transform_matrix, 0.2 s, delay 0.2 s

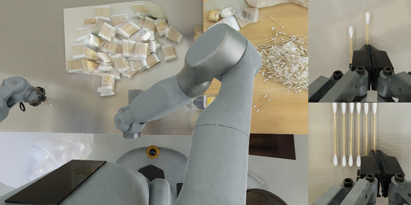R 343 -12 -39, 34 0 -94, 0 -100 0, 5. L 381 533 -40, 12 34 -93, 94 -33 0, 4. Camera 156 -196 850, 22 17 -96, 4 -99 -17
right matrix: 0.941 0.004 0.337 0.343 0.003 -1.000 0.003 -0.012 0.337 -0.002 -0.941 -0.039; gripper: 0.005
left matrix: 0.308 0.944 0.122 0.381 0.880 -0.331 0.341 0.533 0.362 0.002 -0.932 -0.040; gripper: 0.004

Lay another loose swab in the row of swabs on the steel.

right matrix: 0.941 0.008 0.337 0.343 0.007 -1.000 0.003 -0.012 0.337 -0.001 -0.941 -0.032; gripper: 0.006
left matrix: 0.302 0.946 0.120 0.381 0.883 -0.325 0.340 0.533 0.360 0.003 -0.933 -0.033; gripper: 0.002
